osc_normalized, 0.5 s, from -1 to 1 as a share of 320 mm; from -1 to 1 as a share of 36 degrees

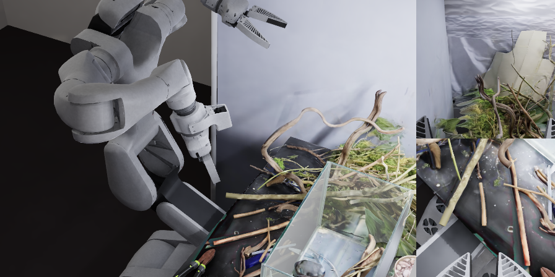R 21 -64 180, 24 17 -96, 65 -76 2, 25. L 18 333 408, 93 0 -36, 0 -100 0, 119. Base. Camera 573 -1176 1311, -35 69 -63, 89 46 0

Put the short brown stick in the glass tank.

[0.000, 0.000, 0.000, 0.000, 0.000, 0.000, 0.56, 0.000, 0.000, 0.000, 0.000, 0.000, 0.000, -0.98, 0.078, 0.008, 0.000]
